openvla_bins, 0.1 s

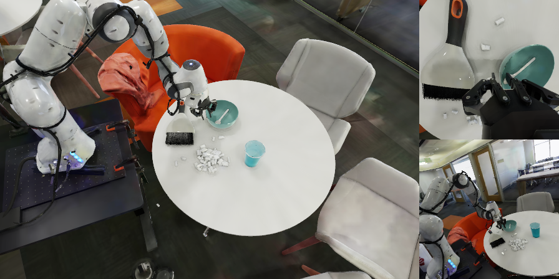R -17 -120 1288, 15 52 84, 94 -33 3, 36. Camera 1062, 2 -56 -83

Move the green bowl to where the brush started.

128 128 128 128 128 128 106
